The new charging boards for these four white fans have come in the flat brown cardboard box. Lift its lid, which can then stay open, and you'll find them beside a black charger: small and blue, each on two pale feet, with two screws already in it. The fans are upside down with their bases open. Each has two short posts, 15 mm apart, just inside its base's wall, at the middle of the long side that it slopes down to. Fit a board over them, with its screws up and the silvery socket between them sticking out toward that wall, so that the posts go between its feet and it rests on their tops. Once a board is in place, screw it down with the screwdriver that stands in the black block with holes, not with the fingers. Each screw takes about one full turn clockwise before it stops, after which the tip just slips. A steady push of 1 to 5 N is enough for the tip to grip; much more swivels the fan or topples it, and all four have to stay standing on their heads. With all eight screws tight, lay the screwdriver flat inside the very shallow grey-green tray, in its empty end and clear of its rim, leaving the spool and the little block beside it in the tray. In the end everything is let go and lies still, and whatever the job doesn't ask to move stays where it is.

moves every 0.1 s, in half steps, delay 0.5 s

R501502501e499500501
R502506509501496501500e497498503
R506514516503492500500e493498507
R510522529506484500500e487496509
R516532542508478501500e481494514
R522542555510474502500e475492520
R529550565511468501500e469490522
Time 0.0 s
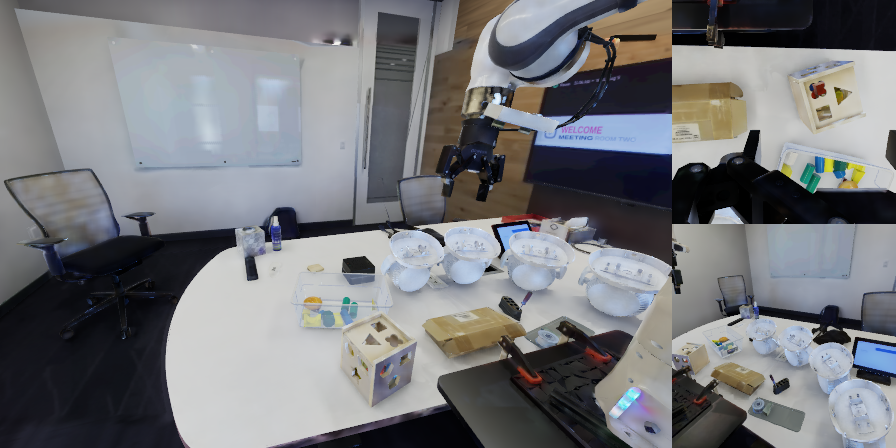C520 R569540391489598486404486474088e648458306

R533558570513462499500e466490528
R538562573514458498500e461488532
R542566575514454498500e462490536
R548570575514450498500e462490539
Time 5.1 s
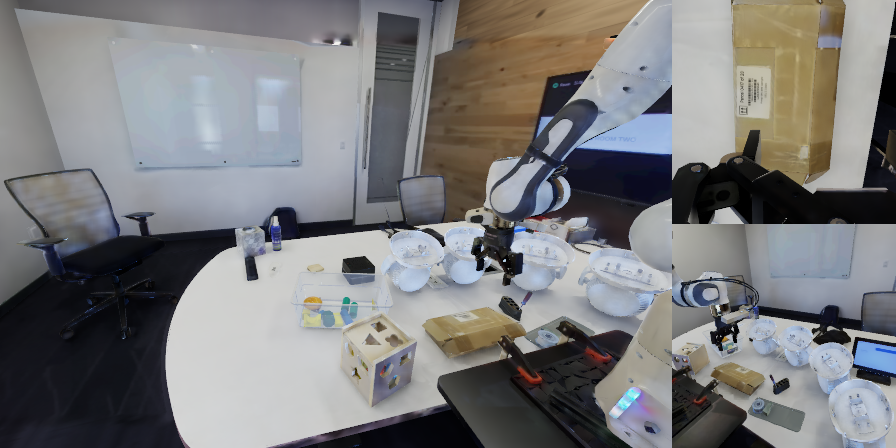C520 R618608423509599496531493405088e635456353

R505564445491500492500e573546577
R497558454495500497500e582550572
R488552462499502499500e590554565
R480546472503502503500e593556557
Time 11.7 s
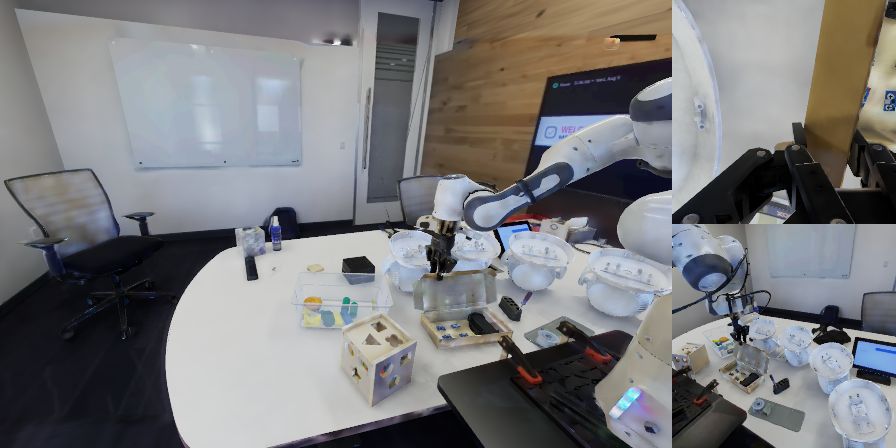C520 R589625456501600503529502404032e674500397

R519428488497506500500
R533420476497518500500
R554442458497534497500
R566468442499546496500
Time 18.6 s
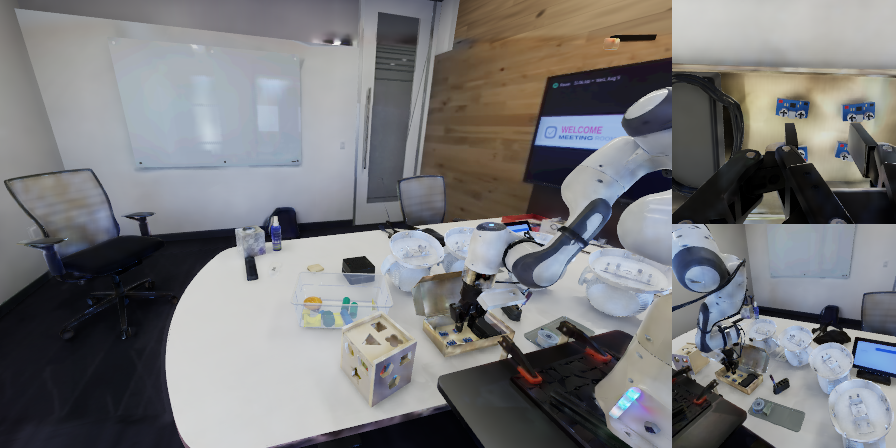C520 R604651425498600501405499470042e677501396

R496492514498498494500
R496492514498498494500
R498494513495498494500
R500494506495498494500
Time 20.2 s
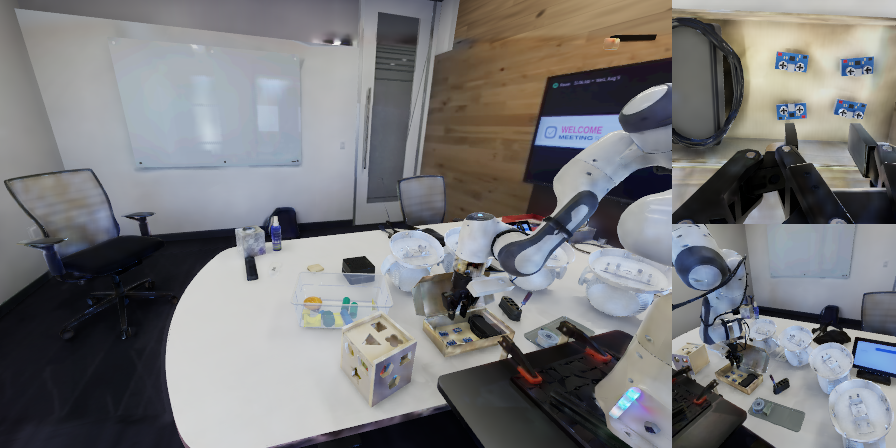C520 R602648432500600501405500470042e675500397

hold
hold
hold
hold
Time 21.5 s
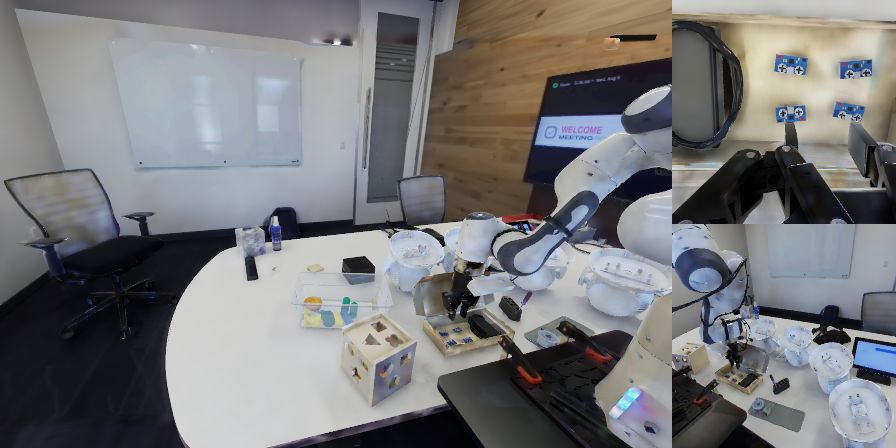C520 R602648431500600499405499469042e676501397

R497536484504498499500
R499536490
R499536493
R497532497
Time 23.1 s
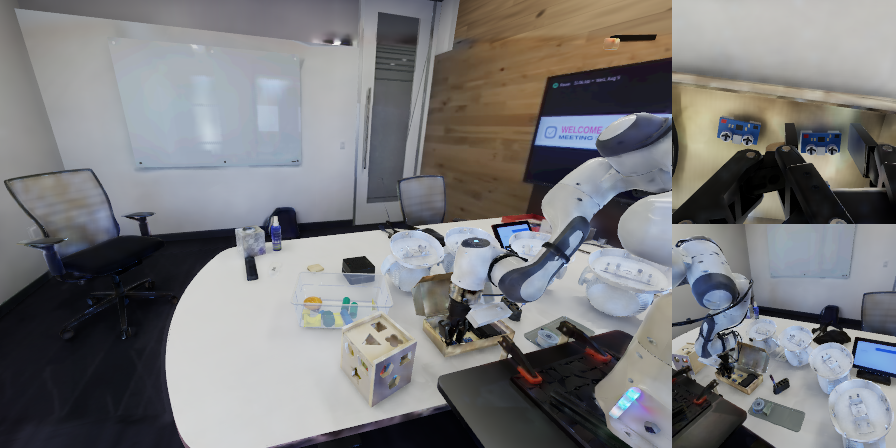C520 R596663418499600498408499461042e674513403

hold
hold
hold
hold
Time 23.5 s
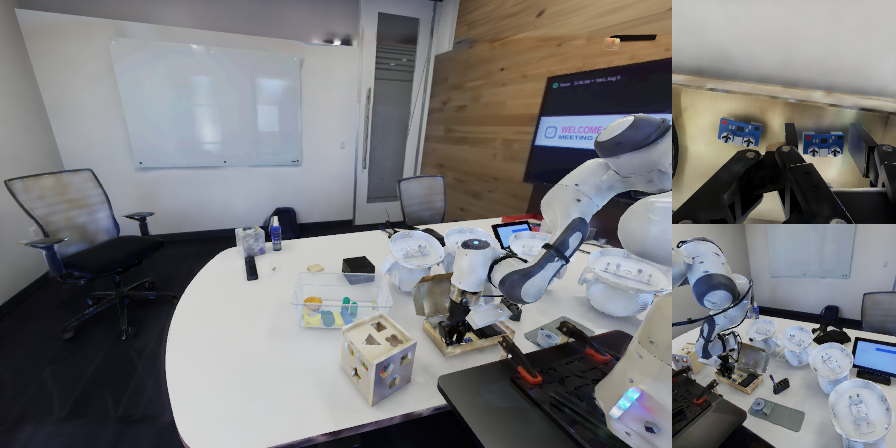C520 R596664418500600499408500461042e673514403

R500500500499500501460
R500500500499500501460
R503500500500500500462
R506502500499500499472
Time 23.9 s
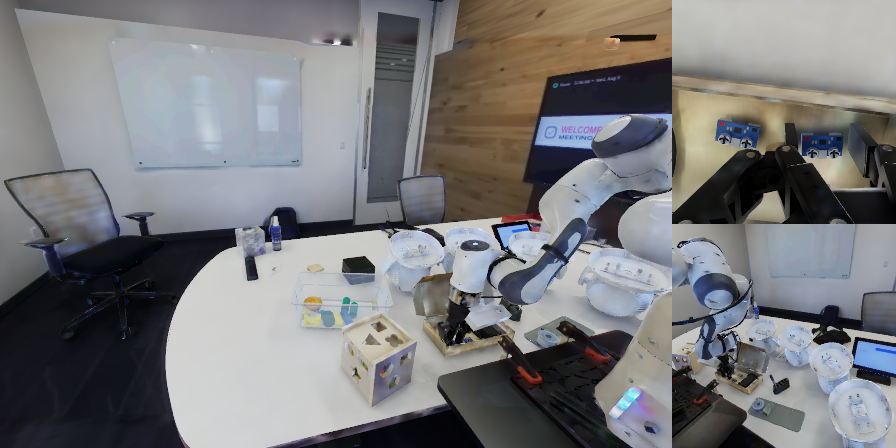C520 R596664418501600500408501461042e672514404

R506502500499500499472
R506502500499500499472
R506502500
R506502500
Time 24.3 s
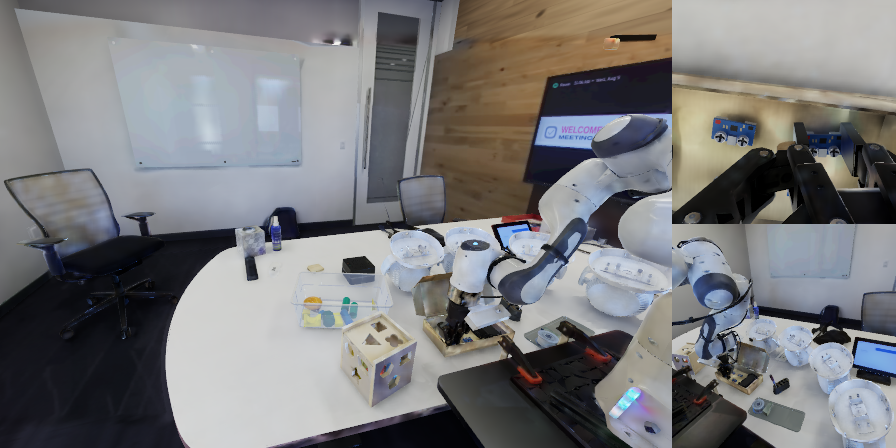C520 R595664418500600500408500461029e672514404

R506502500
R506502500
R506502500
R506502500
R506502500
R506502500
R506502500
R506502500
R506502500
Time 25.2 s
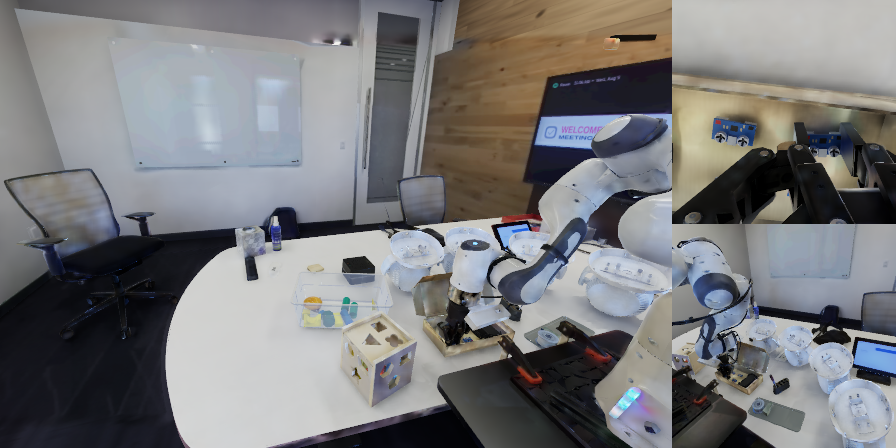C520 R595664418500600500408500462029e672513404

R506502500
R506502500
R506502500
R506502500
R506502500
R506502500
R506478500
R506456500
R506416500501494499490
R501380499501490499490
R502344493504476496490
R508324488507464493490
R524318482508454491490
R538320480508450485490
R565332480508450482490
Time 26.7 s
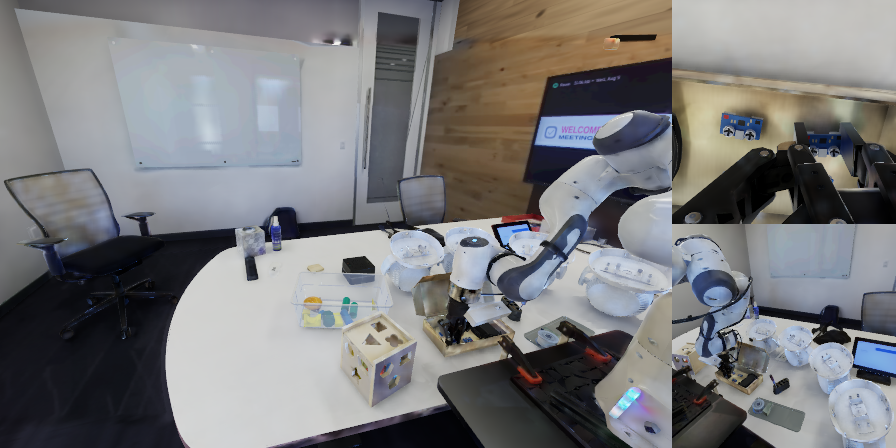C520 R595659420500600499407499462029e672508402

R588344481508448479490
R618368486508448479490
R641390487507448478490
R645426486504454478490
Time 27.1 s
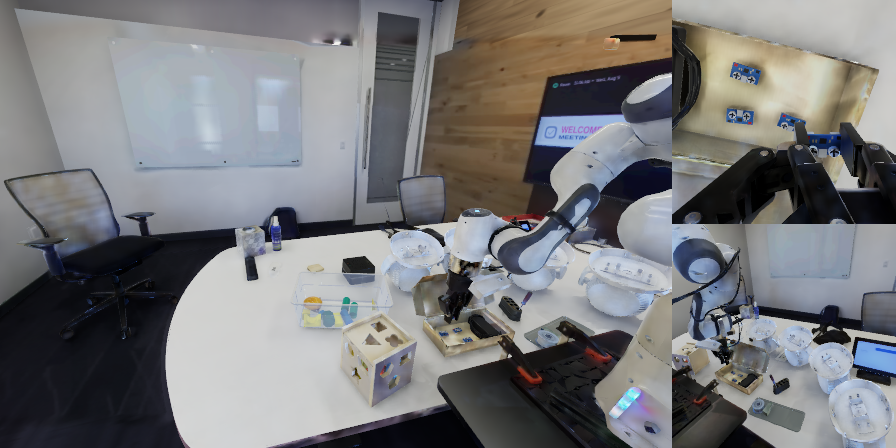C520 R592639422499600501414499450029e673493393

R634454485501460480490
R617472487500462484490
R577482488499472490490
R573486494501472492490
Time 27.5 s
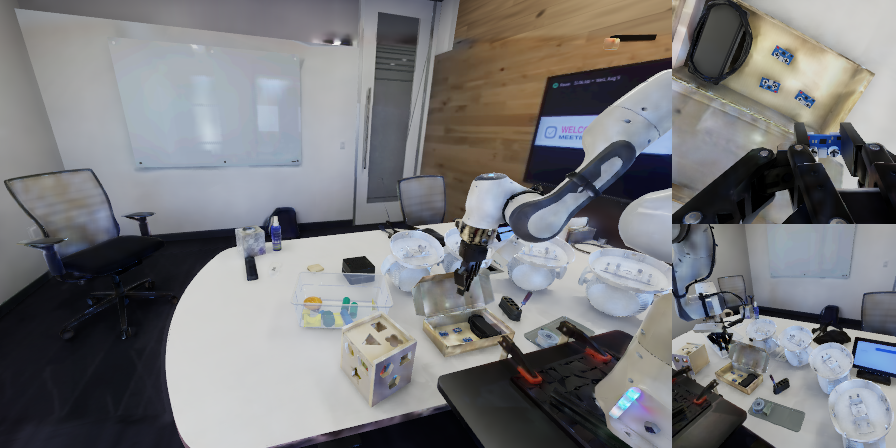C520 R600615424502600505428505431029e674475375

R575488500502470490490
R588490505502466490490
R566490503503474492490
R569490503502472493490
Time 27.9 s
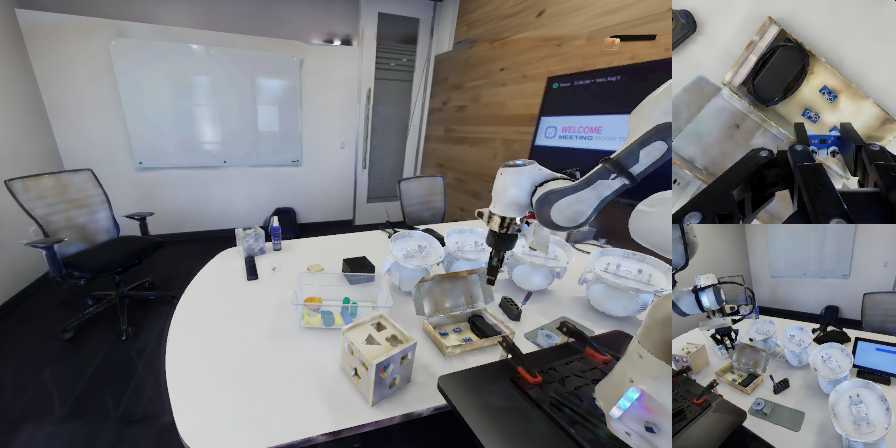C520 R620608425509599508442511420029e679468358

R572490503502470493490
R585490508502466490490
R565490507502474493490
R569490508502474493490
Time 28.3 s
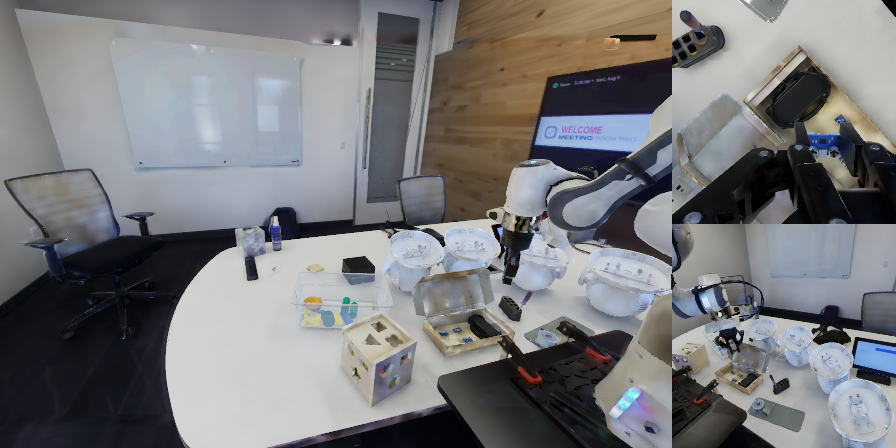C520 R632608426512599509452513413029e682468352

R574492512502472493490
R590492517502468490490
R570492513502474493490
R571490514502474493490e532520458
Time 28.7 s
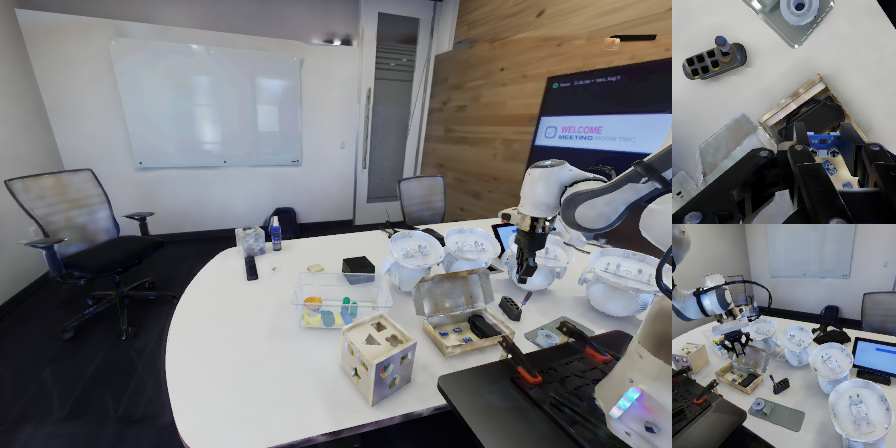C520 R643608427514599510463515408029e685469346

R576490516503472492490
R588490518502468490490
R569492514502476493490
R571490514502474493490
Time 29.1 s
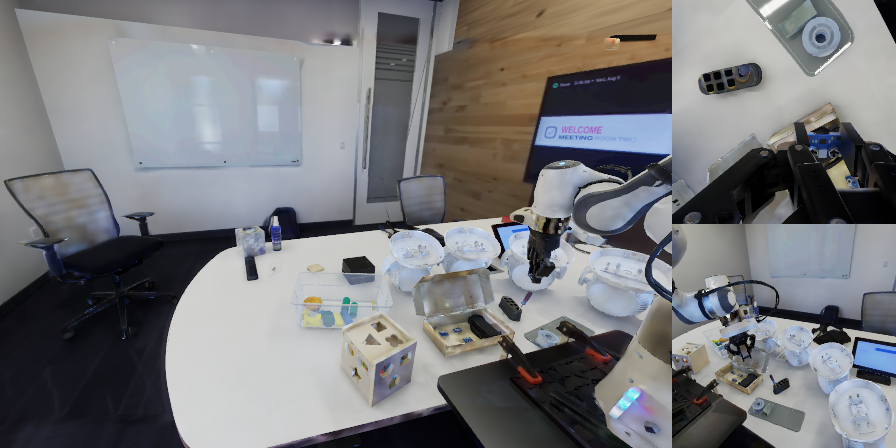C520 R654608429516598511475515404029e688470342

R574490517502472493490
R588490521502468490490
R568490517502476493490
R570490518503474495490
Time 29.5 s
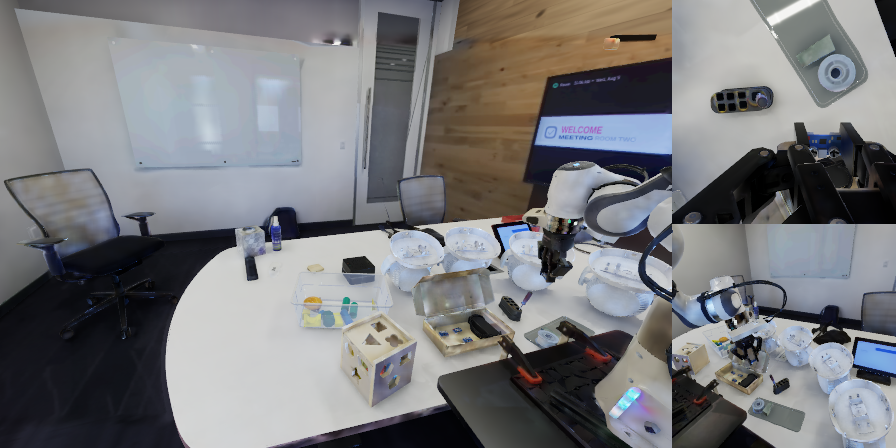C520 R666608430518597513487516402029e690471338

R573490519503472492490
R584490522503468492490
R564490518503474495490
R565490520504474496490
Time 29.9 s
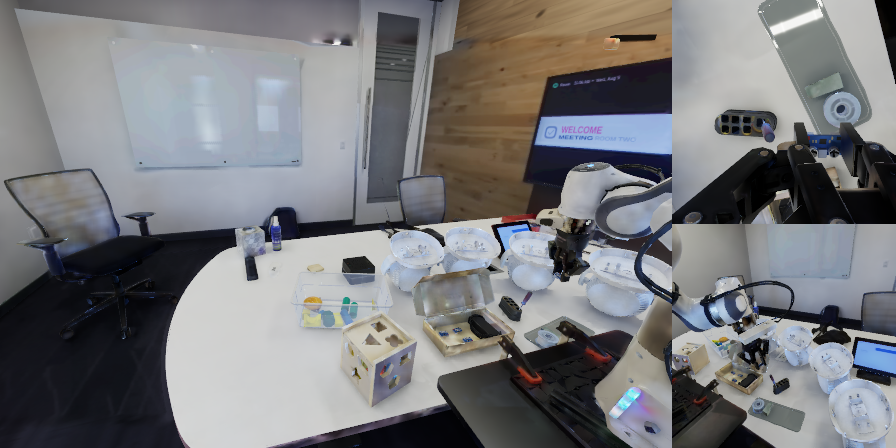C520 R677608432521597514498515401029e693473335

R569490524505472493490
R582488526505468493490
R561488524506474495490
R564488524506474495490
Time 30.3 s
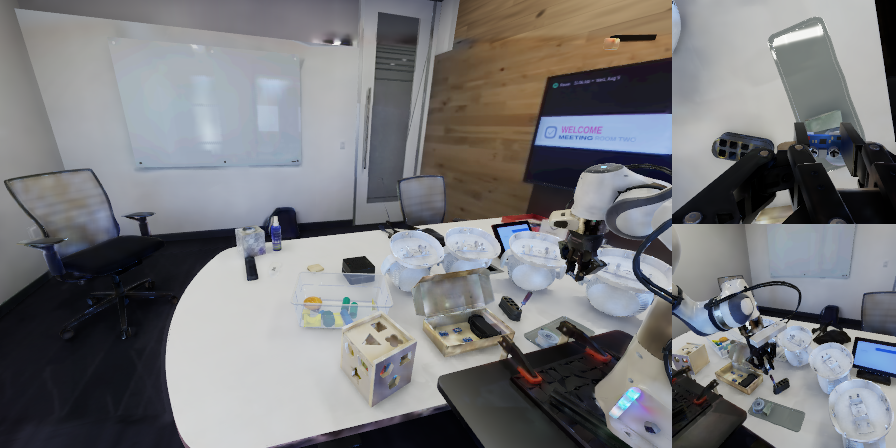C520 R689608434523596515510513401029e695474334

R568490525505472493490
R582490526503468492490
R561490524504474496490
R564490526504474496490
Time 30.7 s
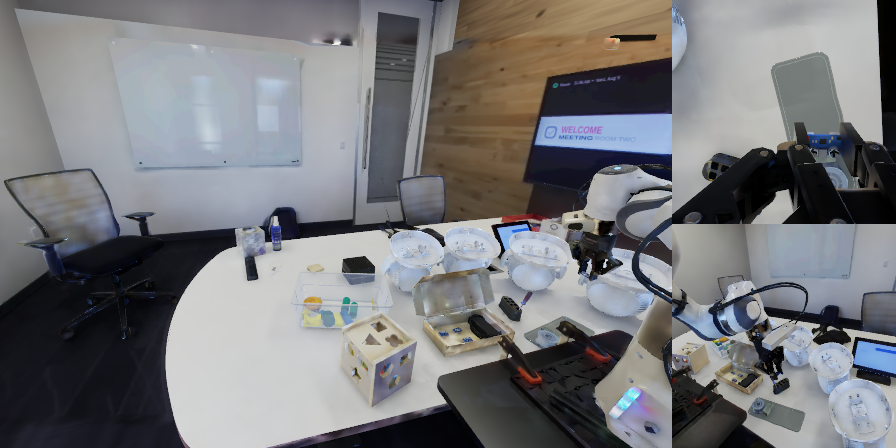C520 R701608435525595516521511403029e697477332

R566492529505472493490
R579490532503468492490
R559492528505474493490
R562496531505474493490
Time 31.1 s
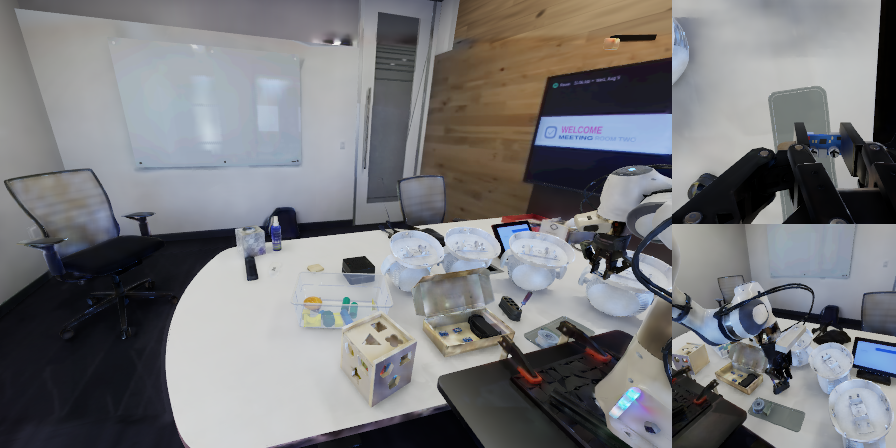C520 R712607437527595518532508406029e699479331

R567500534503472492490
R572502535503470492490
R559500533503474495490
R543510534504478496490
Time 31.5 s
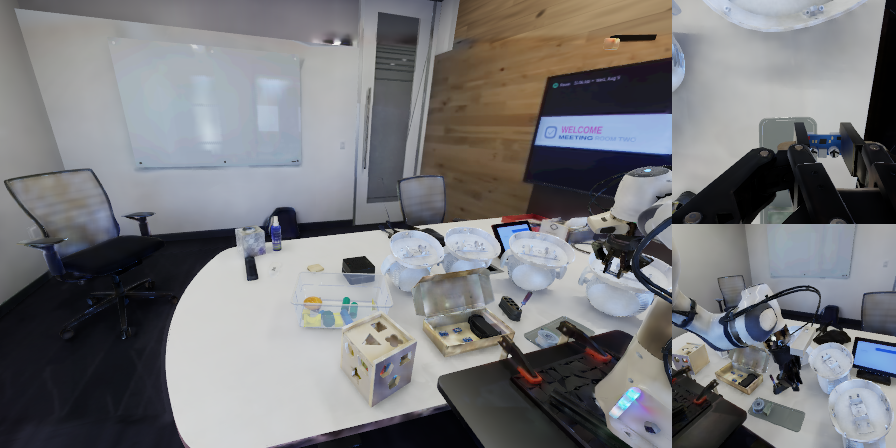C520 R725607439529594519544505410029e702482330

R532518533504482496490
R524522533504484496490
R519522531506486498490
R515516529506488498490
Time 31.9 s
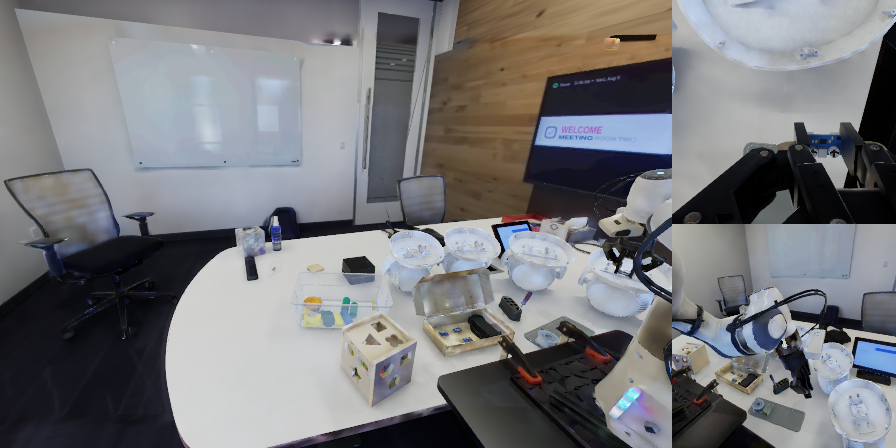C520 R735608440531593521552502415029e704485330

R515512526506488498490
R511508525507488499490
R510506523507490499490
R510506523507490499490
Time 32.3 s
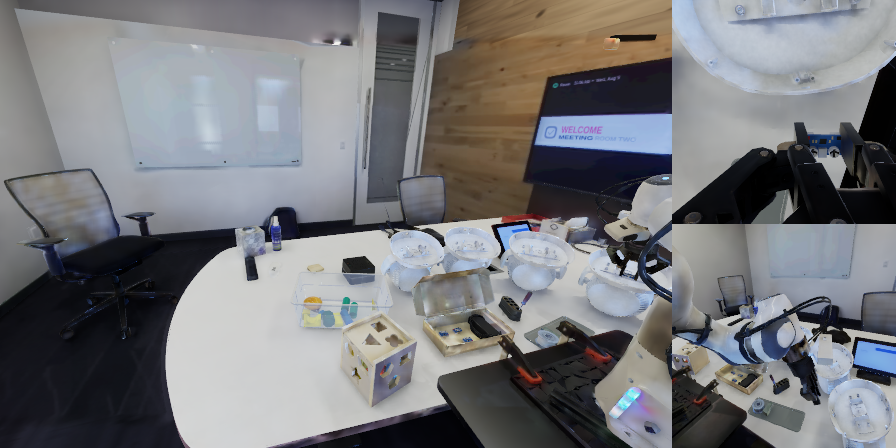C520 R741612443532592522558499419029e708490331

R509506522506490498490
R504502520506492500490
R500498518506492500490
R499494517506494500490
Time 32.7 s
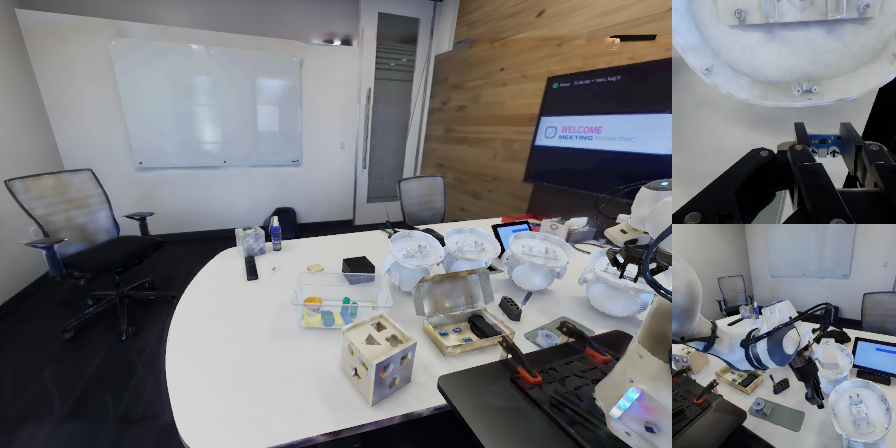C520 R743614444532592522560498420028e710493333

R498492515506494500490
R496492514506494500490
R496492514506494500490
R496492511506496500490
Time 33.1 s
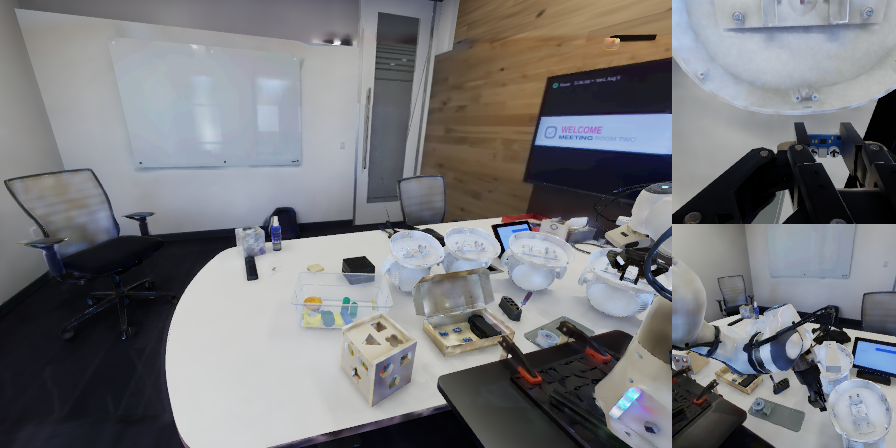C520 R745616445532592523562498422028e711495333

R497494508
R498496504
R499496501
hold
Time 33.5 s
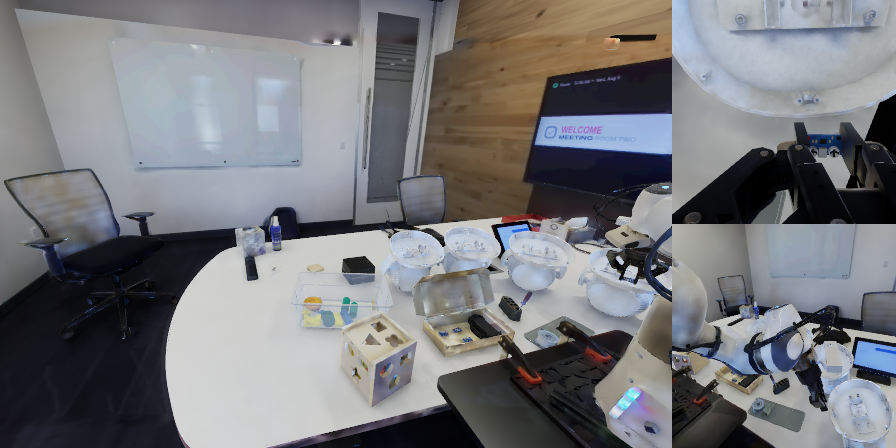C520 R745616445532592523563498422028e711495333

R500496500
hold
hold
hold
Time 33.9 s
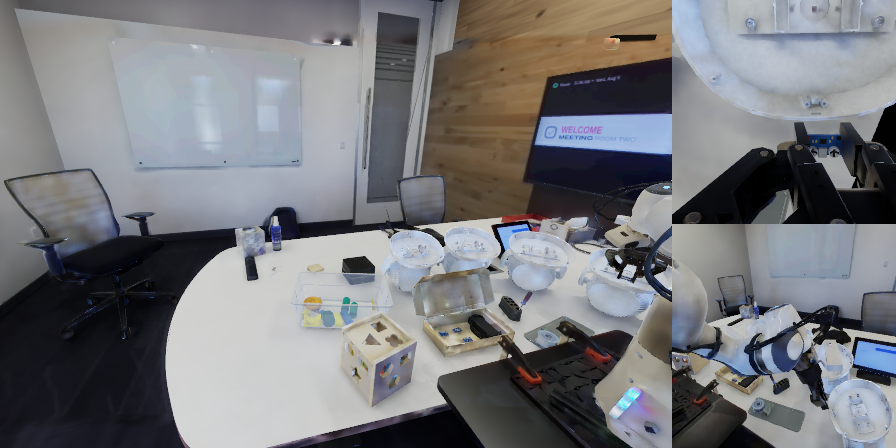C520 R745616447531591526564499423028e711496333

hold
hold
hold
hold
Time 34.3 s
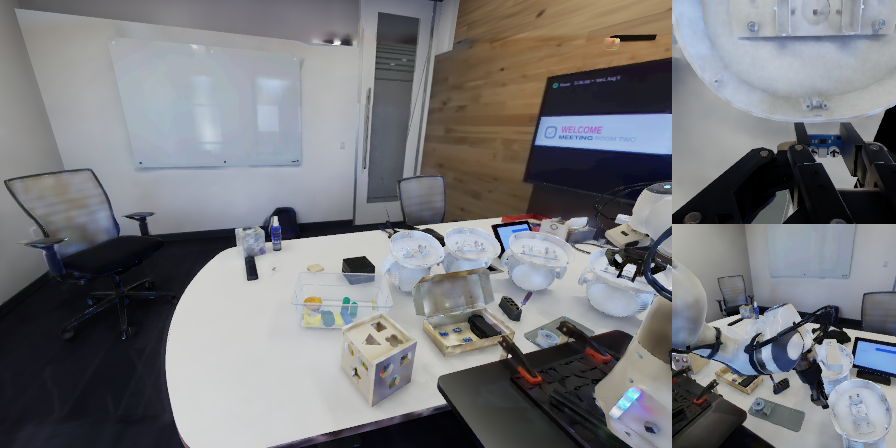C520 R745615447531591526564500423028e711496333

R512510508499498499490e507514507
R537532526499494499490e520542522
R549546537499492499490e527558530
R543544534497494500490e524552530
R527536527
R513524521
R511514512
R509508508
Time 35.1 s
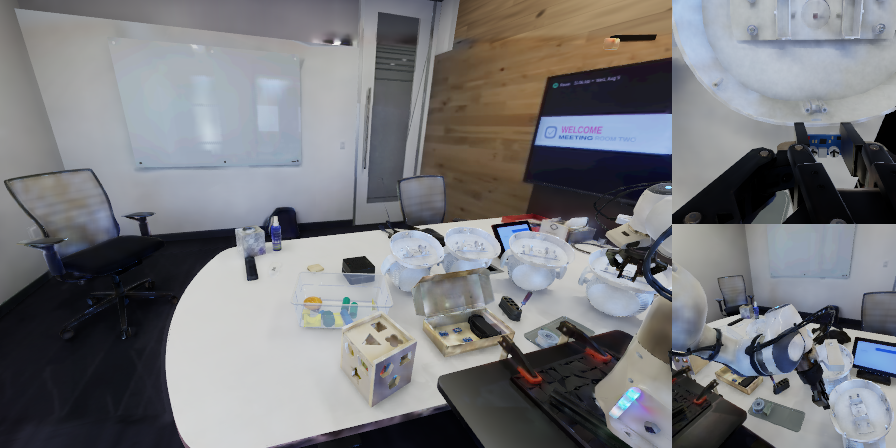C520 R746616448531591527565500424028e712497333

R507506505
R504504502
hold
R500500494
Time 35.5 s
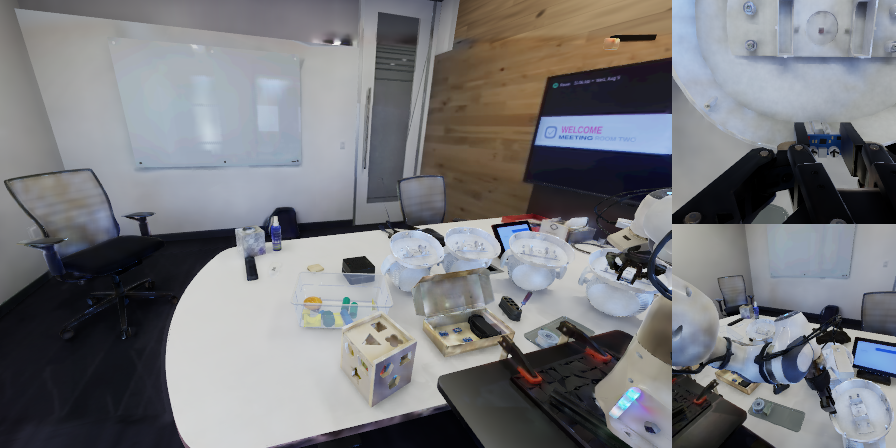C520 R750620451530591528567501426028e715503335

R500500494
R500498494
R499498496
R499498496
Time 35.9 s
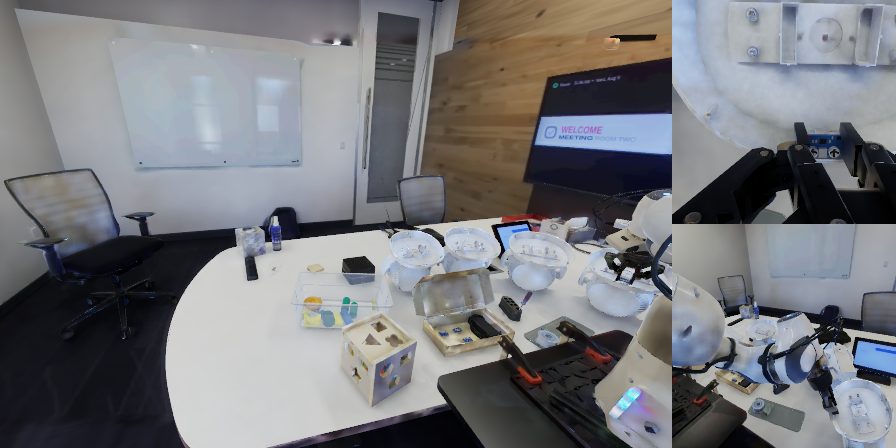C520 R751621452530591527567500426028e715504336

R499498496
R497498497
R499498496
R499498496
R499498496
R499498496
R500496497
R500496497
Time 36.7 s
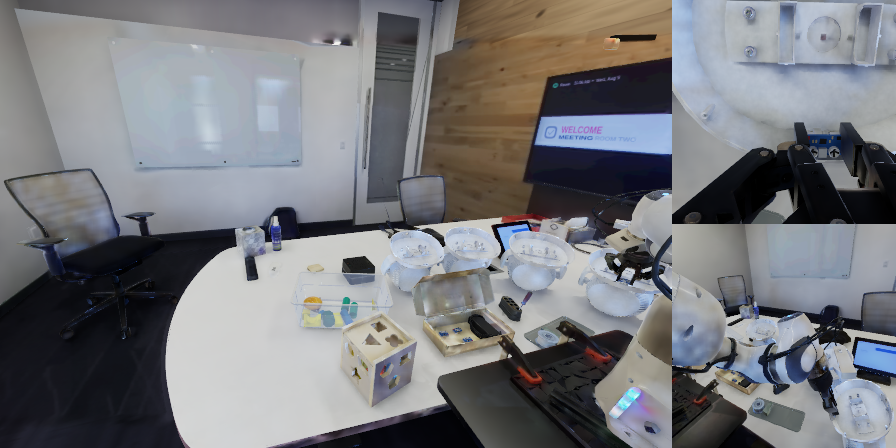C520 R751621452531591527567499426028e715504337

R499500499
R500504500
R500508500
R501510501
R501512504
R501514507
R499512508
R499512508
R499510511
R499510511
R498508513
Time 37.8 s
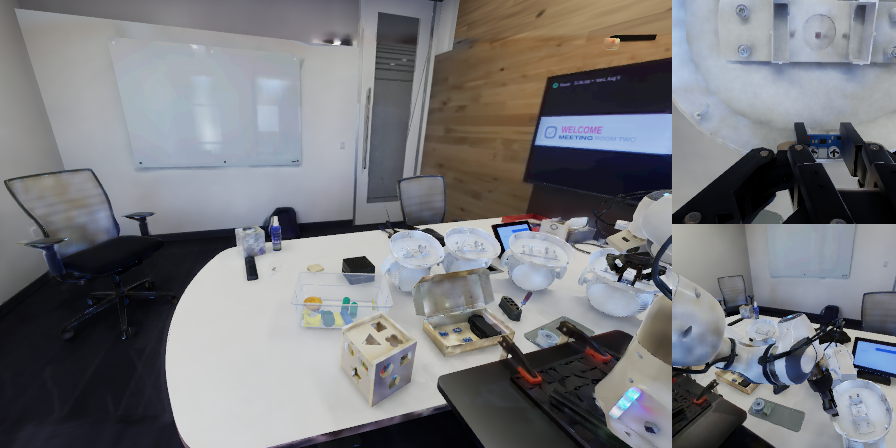C520 R751622451531592526566499425028e715504337

R498508513
R499508511
R502508511
R504506510
R504506507
R502506506
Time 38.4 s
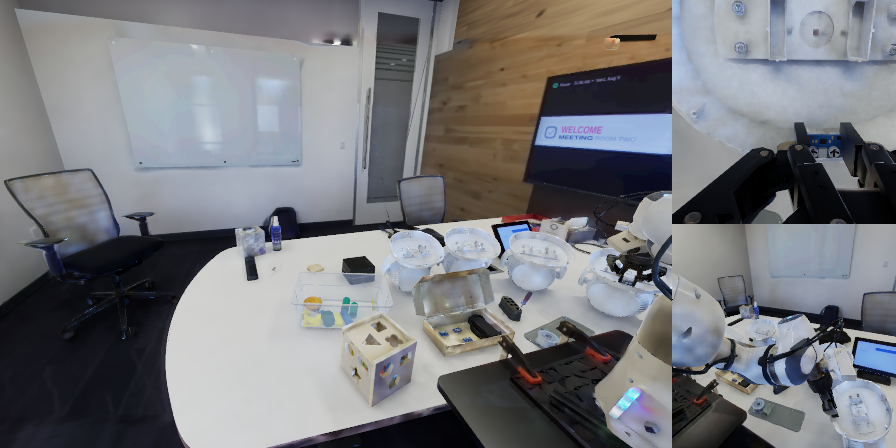C520 R751622451531592526566499425028e715504337

R503504503
hold
hold
R499496499
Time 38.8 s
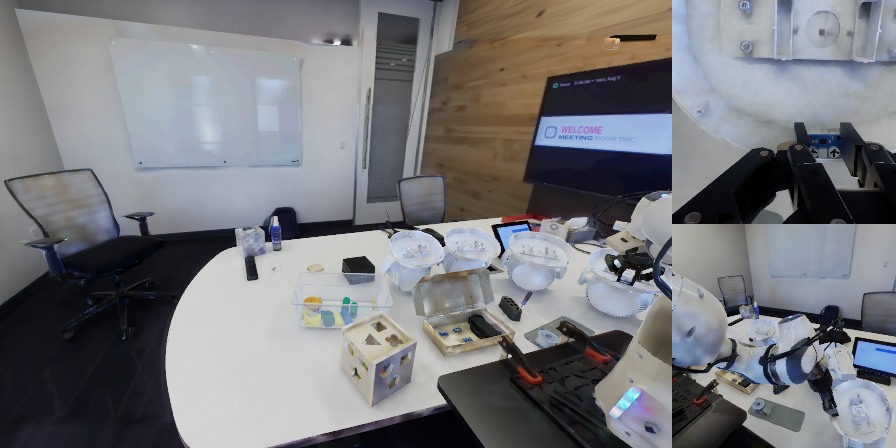C520 R751623452531592526567498426028e715504337

R499496499
R499496499
R499496499
R499496499
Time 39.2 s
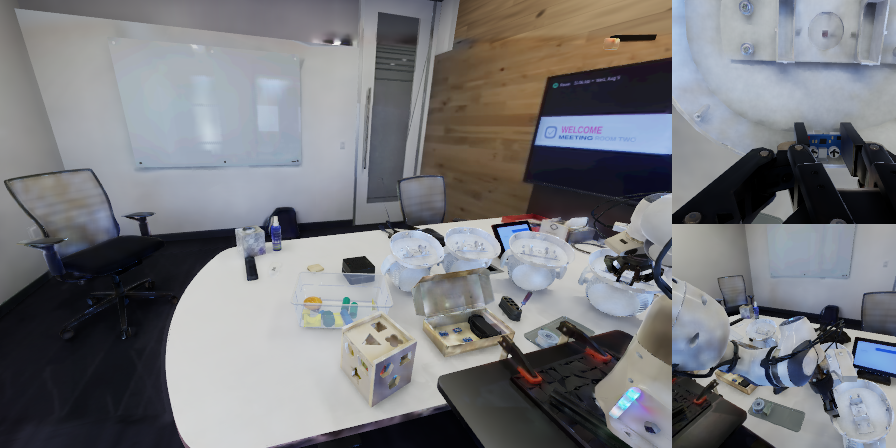C520 R752624453530592526567499426028e716506338

R499496499
R499496499
R499496499501500499514
R499496499501500499513
R499496499501500499513
R497498497501500501506
R497498497
R497498497
R496498498
R496498498
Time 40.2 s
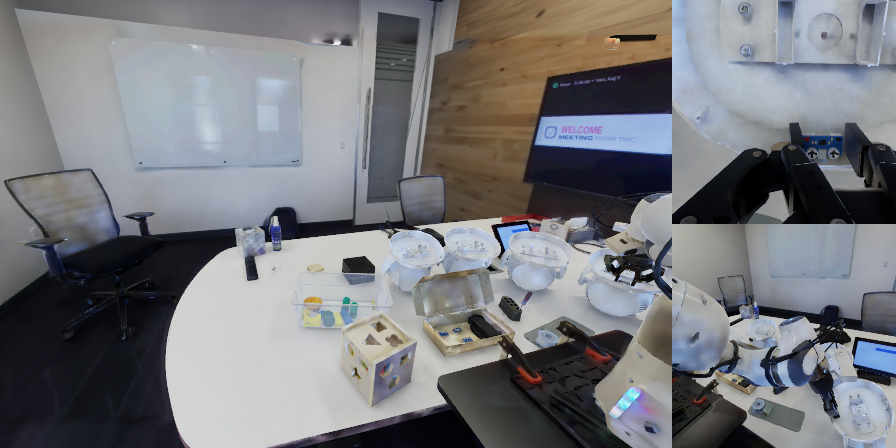C520 R752624453531591526567499425042e716506338

R496498498
hold
hold
hold
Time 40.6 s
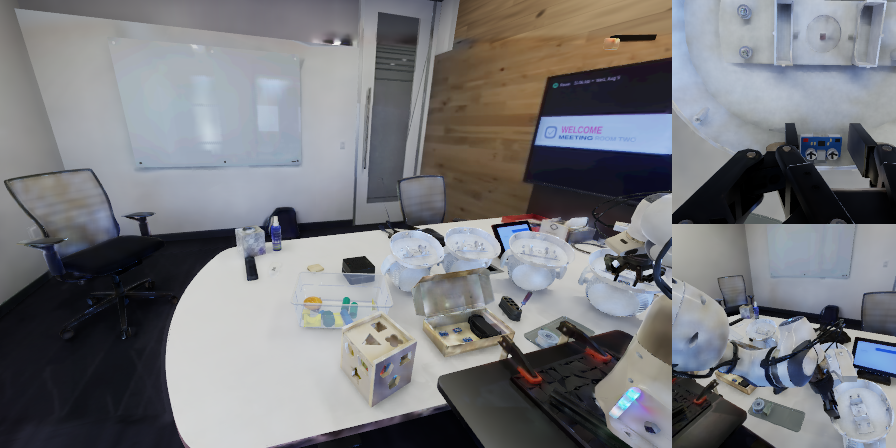C520 R752624453531591527566499425041e716506337

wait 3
R495482494
R489464488
R477436477500508503500
R469414468501516507500
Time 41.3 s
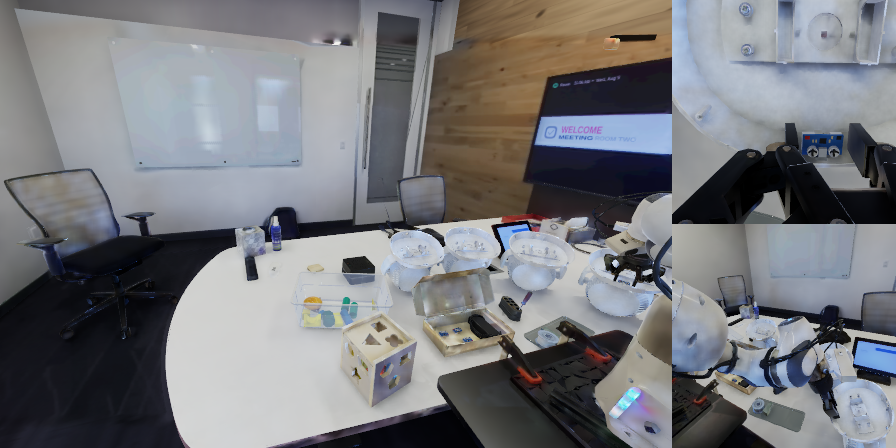C520 R751623453530591527566500425041e716505337

R443402457502530511500
R421400447502540514500
R407430446499544511500
R404458449496542511500
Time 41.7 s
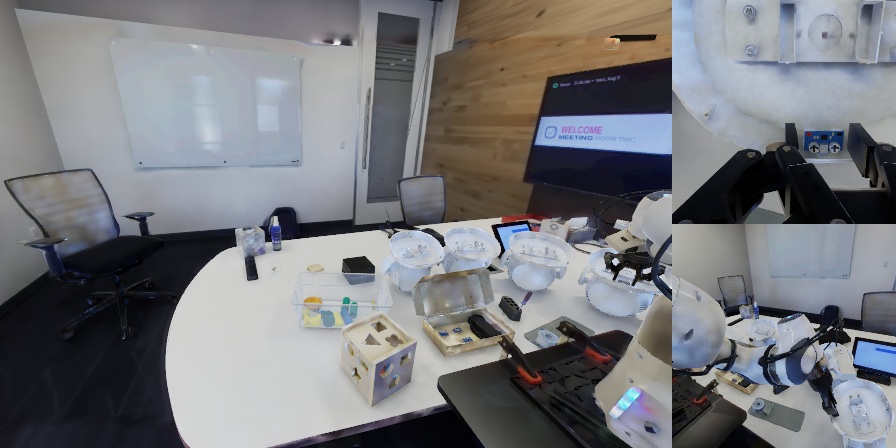C520 R750620452529591528565502424041e714502335

R407480452497540508500
R440488465496530504500
R445492471498530504500
R442494477500532506500
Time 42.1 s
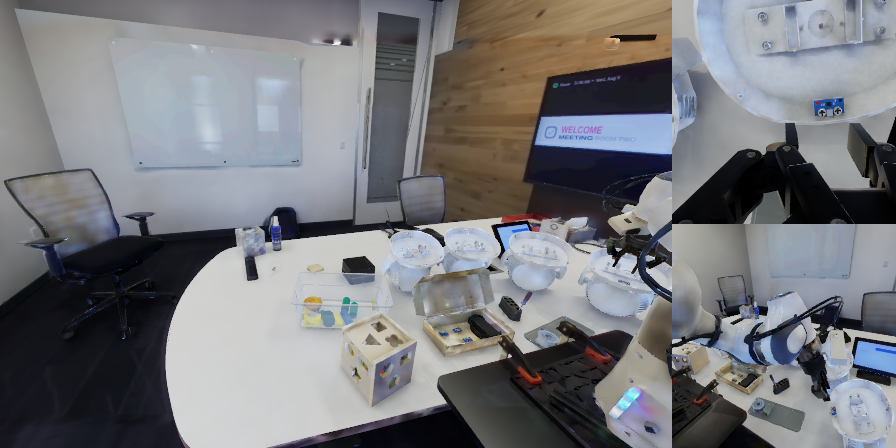C520 R741607450525592529555511417041e710494330

R429494477501534507500
R449494484500526503500
R449492484500528503500
R444492485500532503500
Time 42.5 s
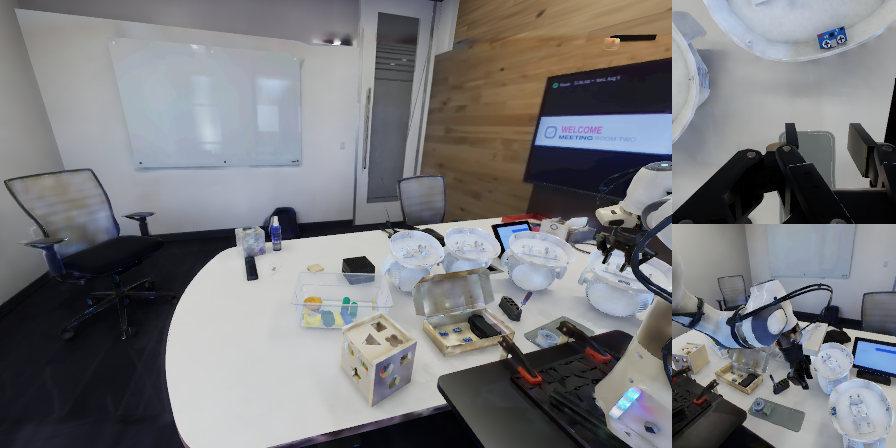C520 R727604444523594525540514409041e704485328

R432492483500536506500
R453490489499526501500
R450490488500528500500
R445488490501530501500
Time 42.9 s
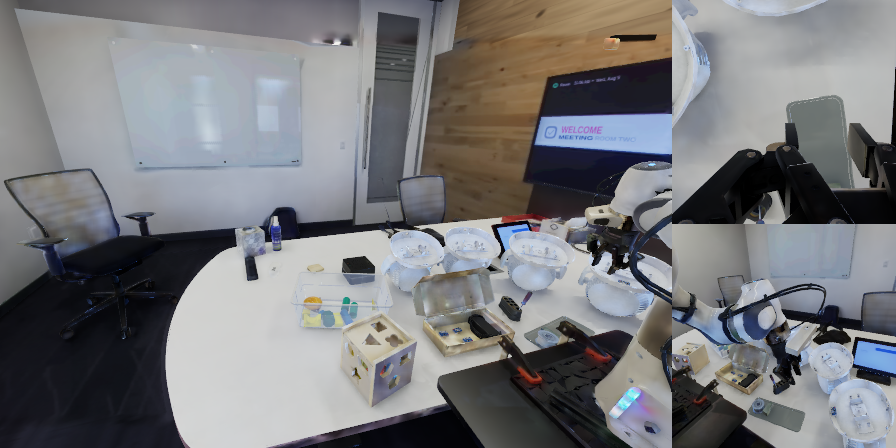C520 R714605441521595522526517405041e701481328

R431490489501534504500
R454488493501526501500
R452488494500528500500
R448490495501530501500
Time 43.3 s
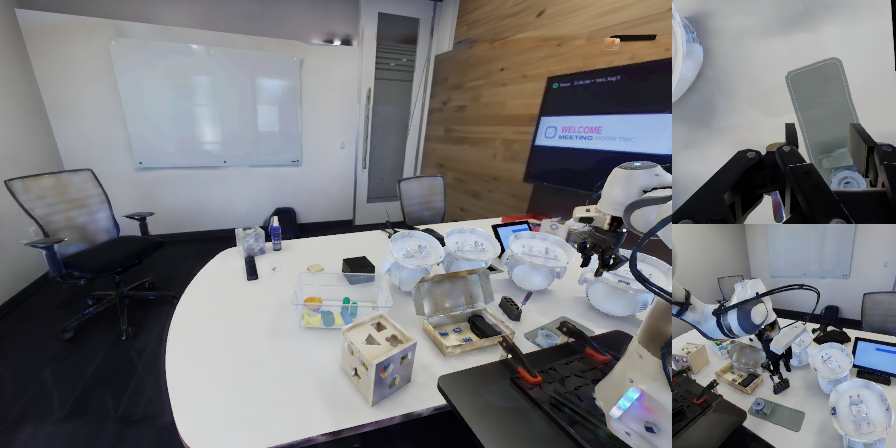C520 R704606439518596520513517402041e699479329

R434490495501534501500
R453488499501526499500
R450490501501526499500
R445490504501530499500
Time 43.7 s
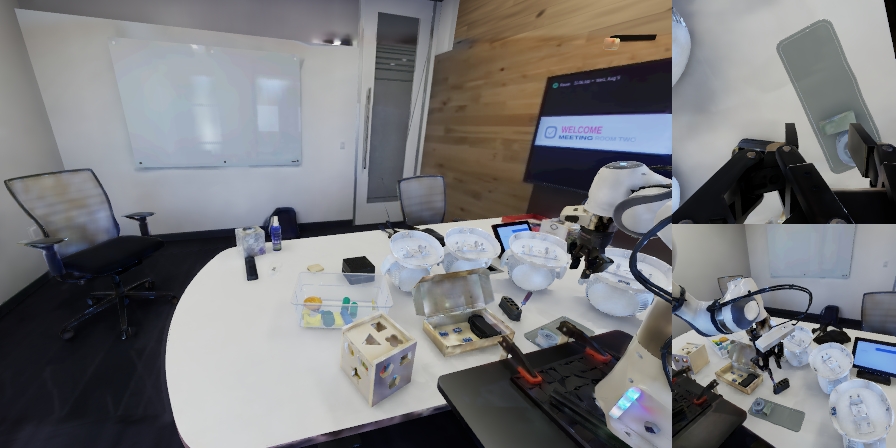C520 R692606436516597517498518402041e696476331

R429490504501534501500
R449488508501524499500
R447488510501526499500
R443488508501528499500
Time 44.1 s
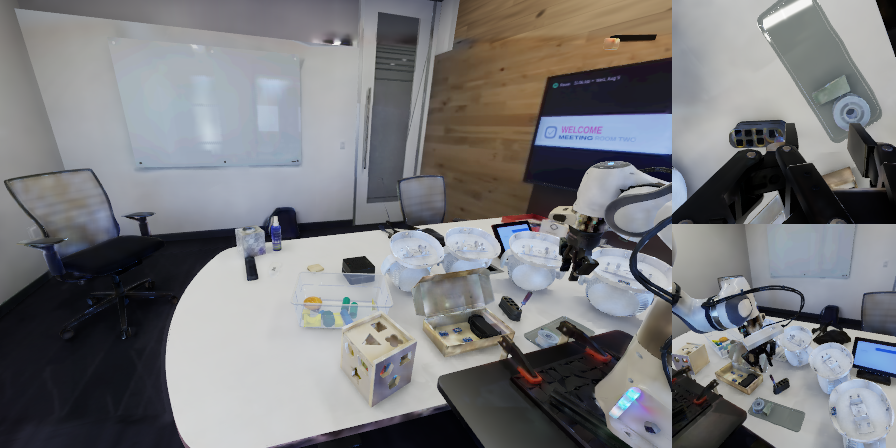C520 R680607433514598515483517403041e694474332

R429490507503532500500
R448488511503524497500
R446490511503526497500
R441490512501528499500
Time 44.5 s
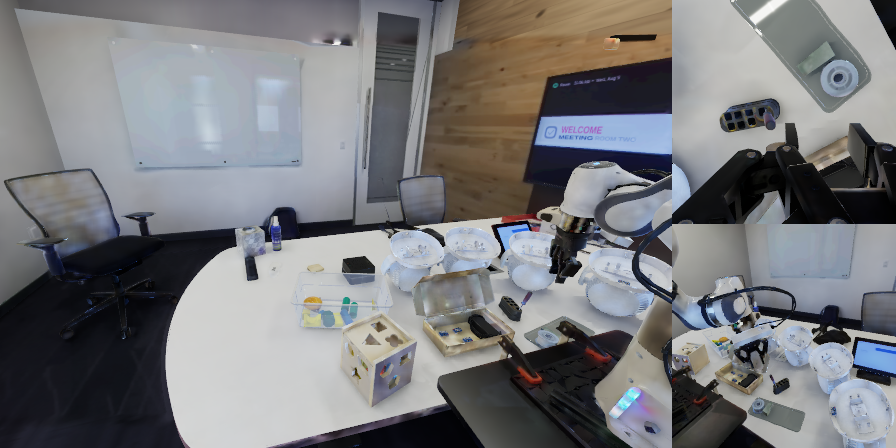C520 R670608430512598513470516406041e692473335

R427490511503532500500
R445488517504524499500
R442488516504524499500
R437490516504528499500
